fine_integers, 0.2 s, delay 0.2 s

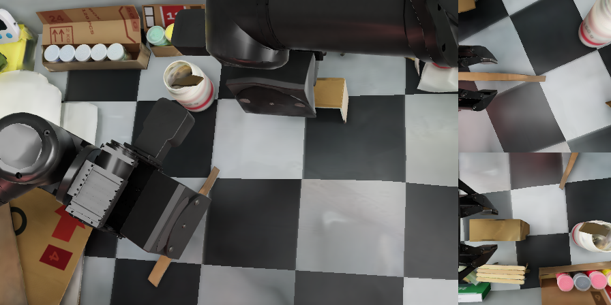R 445 -86 100, 0 2 -100, 98 -18 -1, 48. L 283 118 47, 1 0 -100, -51 -86 0, 44. Camera 131 -213 852, 28 28 -92, -1 -96 -29
44475,-8557,9970,-24056,-19976,-150,4849,28285,11812,4682,-30244,8355,-68,4359

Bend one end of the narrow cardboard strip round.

44690,-8432,11366,-24033,-19985,-246,4851,28090,11885,3341,-30271,8307,-9,4499
